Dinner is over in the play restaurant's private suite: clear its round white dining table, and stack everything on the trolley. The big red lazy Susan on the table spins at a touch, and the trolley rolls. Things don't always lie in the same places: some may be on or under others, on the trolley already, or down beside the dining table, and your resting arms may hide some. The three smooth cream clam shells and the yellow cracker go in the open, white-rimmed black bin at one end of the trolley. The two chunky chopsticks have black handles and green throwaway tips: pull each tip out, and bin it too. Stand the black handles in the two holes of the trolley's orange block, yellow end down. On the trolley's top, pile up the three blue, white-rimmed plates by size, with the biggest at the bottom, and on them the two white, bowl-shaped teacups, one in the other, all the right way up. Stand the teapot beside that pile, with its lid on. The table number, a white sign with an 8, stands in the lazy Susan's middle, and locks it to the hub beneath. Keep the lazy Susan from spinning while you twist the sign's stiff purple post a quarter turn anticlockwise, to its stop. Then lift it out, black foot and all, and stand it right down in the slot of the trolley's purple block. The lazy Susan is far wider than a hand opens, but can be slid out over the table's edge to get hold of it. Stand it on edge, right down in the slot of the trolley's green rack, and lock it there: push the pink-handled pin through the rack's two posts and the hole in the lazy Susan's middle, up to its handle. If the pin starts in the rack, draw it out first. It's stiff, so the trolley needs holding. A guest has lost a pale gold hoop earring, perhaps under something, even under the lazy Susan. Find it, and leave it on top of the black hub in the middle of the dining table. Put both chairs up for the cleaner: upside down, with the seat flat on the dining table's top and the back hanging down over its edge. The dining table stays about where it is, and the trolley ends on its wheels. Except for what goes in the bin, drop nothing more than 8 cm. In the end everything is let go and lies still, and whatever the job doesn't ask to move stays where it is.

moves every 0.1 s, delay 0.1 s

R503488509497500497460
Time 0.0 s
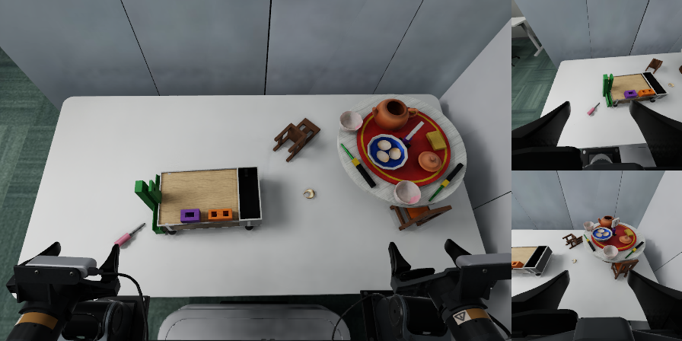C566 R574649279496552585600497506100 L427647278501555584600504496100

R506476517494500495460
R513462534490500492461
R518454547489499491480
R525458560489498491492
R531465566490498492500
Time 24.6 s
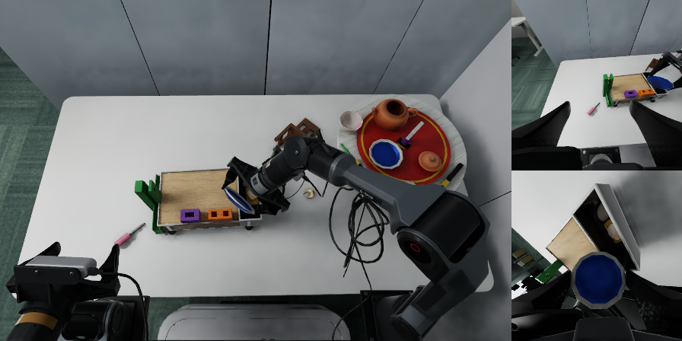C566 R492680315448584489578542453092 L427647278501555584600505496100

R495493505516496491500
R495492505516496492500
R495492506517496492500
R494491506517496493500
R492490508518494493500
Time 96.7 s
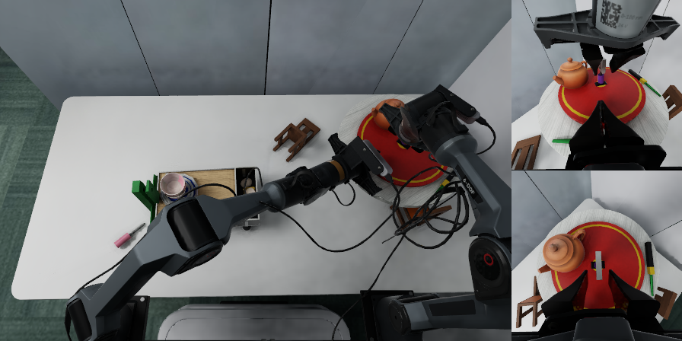C566 R590663347534589531570498429035 L575670337581532549551502414000

R508522509500498500500
R508521509
R506515507
R505512506501498500500
R503508505
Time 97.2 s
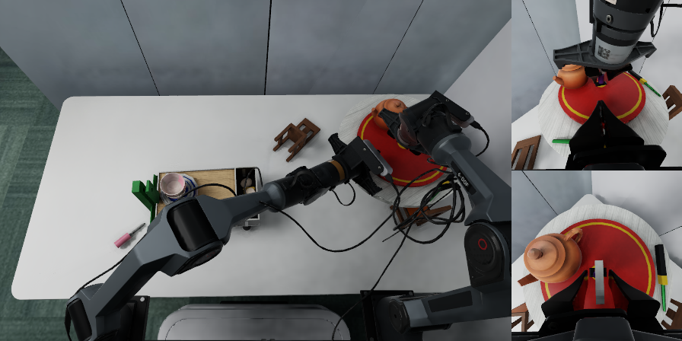C566 R593671350533589531571498430035 L575670337581532549551502414000

R502505504
R501502502
hold
hold
hold
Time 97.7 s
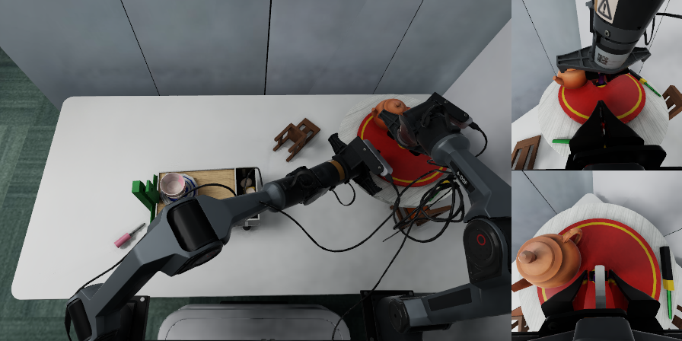C566 R594673351533589532572498430035 L575670337581532549551502414000

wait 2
R500500501500500500465
R500500500500500500465
R500500500500500500480
R500499500500500500485
R500499500500500500485
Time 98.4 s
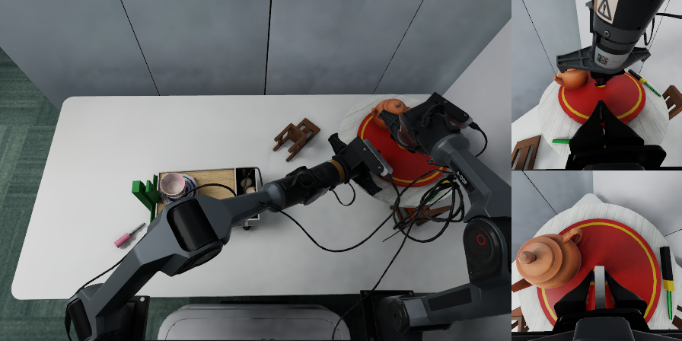C566 R594673351533589532572498430016 L575670337581532549551502414000

R500500500500500500485
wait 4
R499499500500507500490
R499499500500514500490
R500499499500521501490
R500499500500524501490
R500499499500525501490 L500507500498500503500
R500499499500525500490 L500513499496500507500
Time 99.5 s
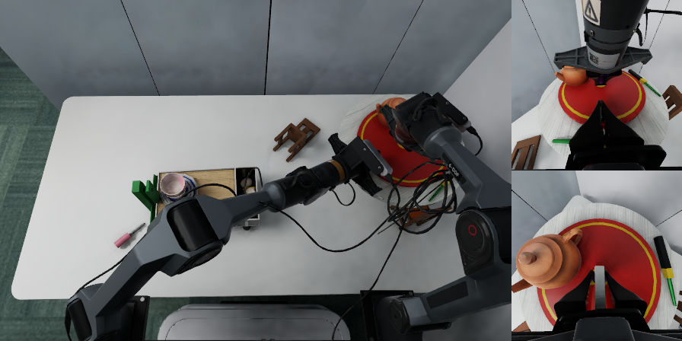C566 R595673351538589524556498417016 L575670337581532549551502414000

R499499499500518500490 L500516499496500506500
R499499500500510500490 L499519499497500504500
R499499501500504500490 L499521500497500502500
L499522501
L499522501
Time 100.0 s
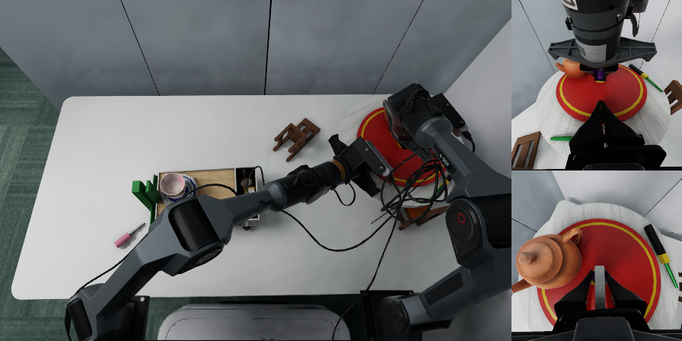C566 R596673351542589517540498409016 L575673337580538547550503414000

L499521502
R500499501501496500490 L498516502
R500500501501491500490 L498512502
R500500501501483499490 L498512502
R500500500500477499490 L497512502
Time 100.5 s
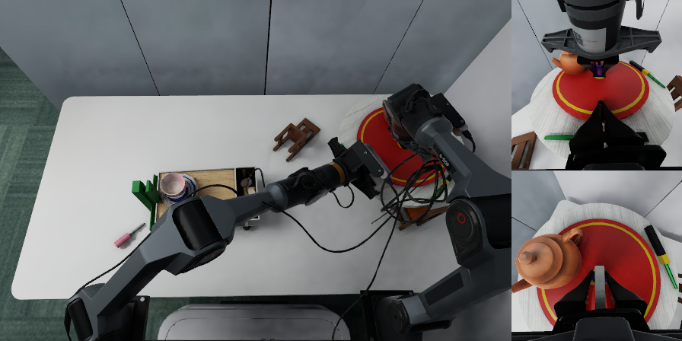C566 R595673351542589518544498410016 L575676337580538547550502413000

R500500501500474499490 L497512502
R499500501500474499490 L497512502
R500500501501474500490 L497512502
R500500501501474500490 L497511501
R499500501501473500490 L497511501
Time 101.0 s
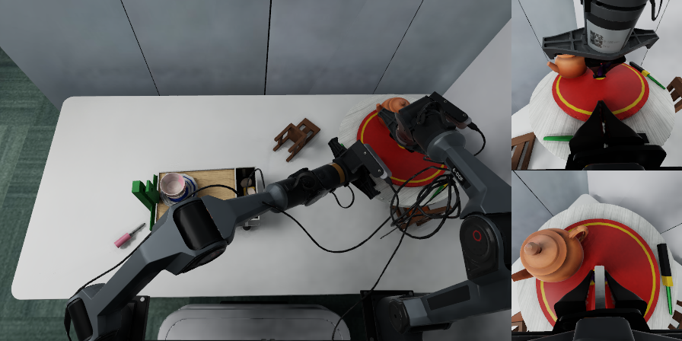C566 R594673351534589530571497429016 L575676337580536547550502414000

R499500501501474500490 L497510500
R499500501501474500490 L498510500
R499500501501474500490 L498509499
R499500501501474500490 L499509499
R499500501501474500490 L499508499
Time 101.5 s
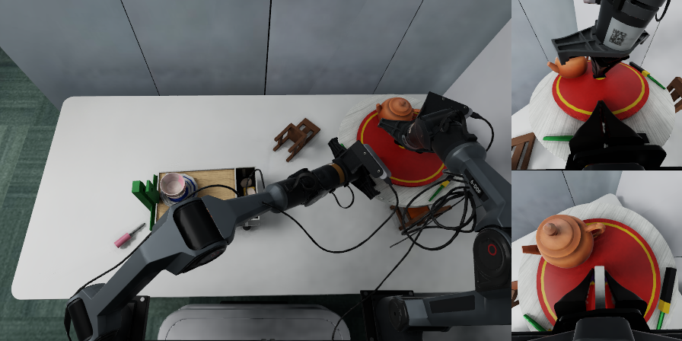C566 R593673350521589540591497458016 L575676337580536547550502414000

R499500500501474500490 L499508499
R499500500501474500490 L499507499
R499500500501474500490 L499506499
R499500500501475500490 L499506499
R499500500501475500490 L499506499
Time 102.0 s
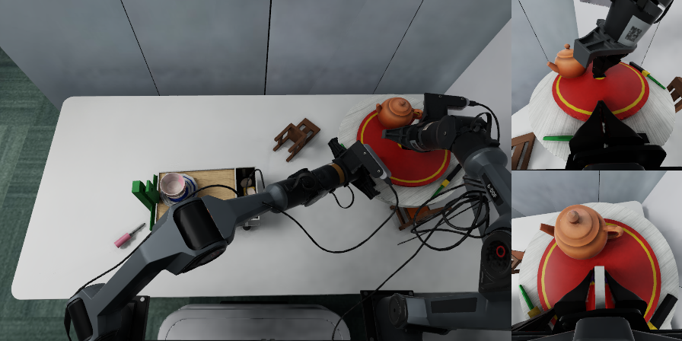C566 R592673349505590544600498493016 L575676337580536547550502414000

R499500500501475500490 L499506500
R499500499501474500490 L499504500
R498500499501474500490 L499504500
R498500499500475500490 L499504500
R498500499500475500490 L499504499
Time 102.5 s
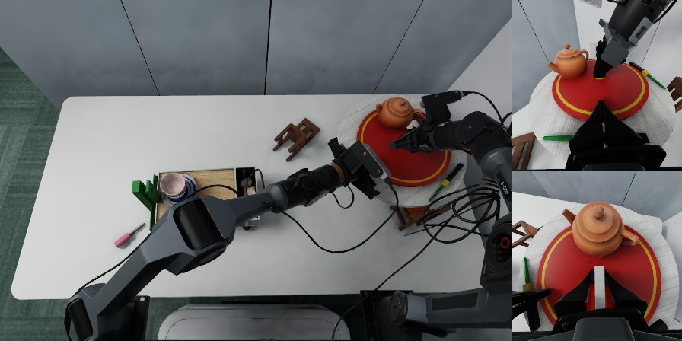C566 R591673348489589544596499527016 L575676337580536547550502414000

R498500499500475500490 L499504500
R498500499500474500490 L499504500
R498500498500474500490 L499504500
R498500498500474500490 L499504500
R498500498501475501490 L499504499
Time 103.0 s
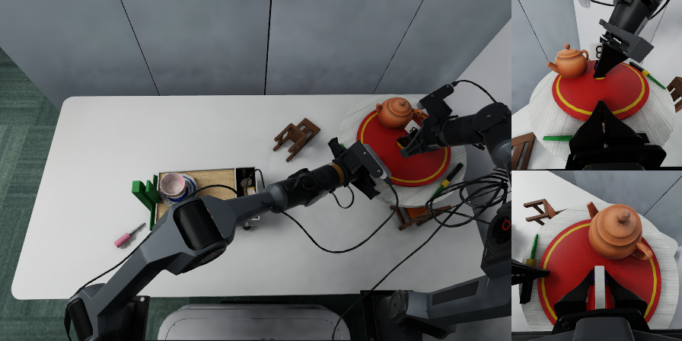C566 R591673347475590536581499559016 L575676337580536547550502414000

R499500498501475501490 L499504499
R499500498501477501490 L499504500
R499500499500480501490 L499504500
R499500499500488501490 L499504500
R500500499501494501490 L499504500
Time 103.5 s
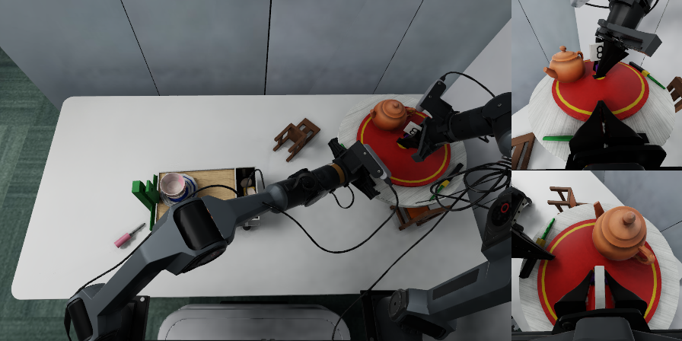C566 R592673346465589527560499580016 L575676337580536547550502414000

L499504500
L499504500
L499504500
L499504500
L499504500
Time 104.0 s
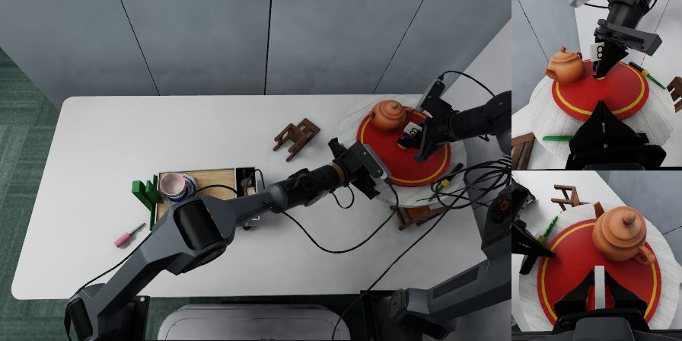C566 R592673346464589526557499582016 L575676337580536547550502414000

L499504500
L499504500
L499504500
L499504500
R499500500500508500490 L499500500
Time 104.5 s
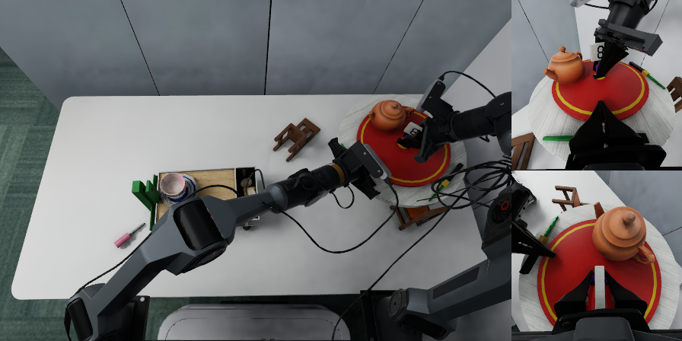C566 R592673346463589527557499582016 L575676337580536547550502414000

R498500501500515500490 L499496499
R498496500499514500490 L499493499
R498492500499509500490 L499490499
R499488500499504500490 L499491499
R499485500 L500491500
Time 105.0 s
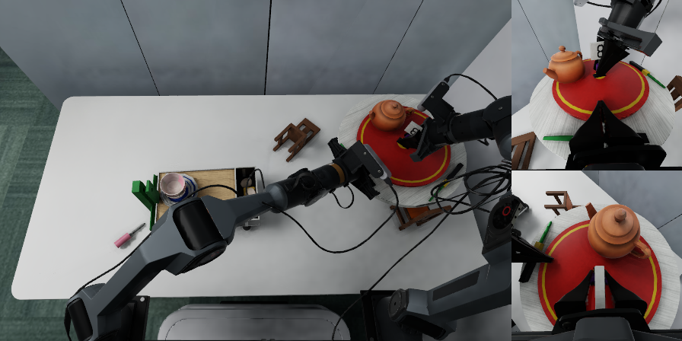C566 R592673346466589530566500575016 L575676337580537547550503413000

R499480500 L500490500
R499476500 L500490500
R499474500 L500491500
R499473500 L501490500
R499480500 L501490500
